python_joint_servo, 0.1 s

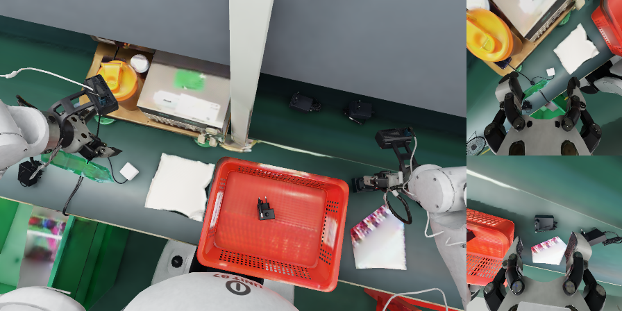R joints -56 -30 61 -108 -28 11 88, 399 -325 123, 19 7 -98, 34 -94 0, 87. L joints 123 -15 -135 -127 4 -17 -76, 326 344 249, 29 -25 -92, -67 -74 -1, 89. Camera 229 30 897, 17 4 -98, 23 -97 0
right.servo_j([-0.976, -0.517, 1.063, -1.887, -0.496, 0.191, 1.528])
right.gripper.move(0.087)
left.servo_j([2.144, -0.262, -2.360, -2.214, 0.077, -0.297, -1.320])
left.gripper.move(0.089)

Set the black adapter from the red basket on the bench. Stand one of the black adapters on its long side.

right.servo_j([-0.953, -0.507, 0.979, -1.876, -0.488, 0.224, 1.487])
right.gripper.move(0.086)
left.servo_j([2.172, -0.015, -2.237, -2.324, 0.068, -0.097, -1.174])
left.gripper.move(0.075)
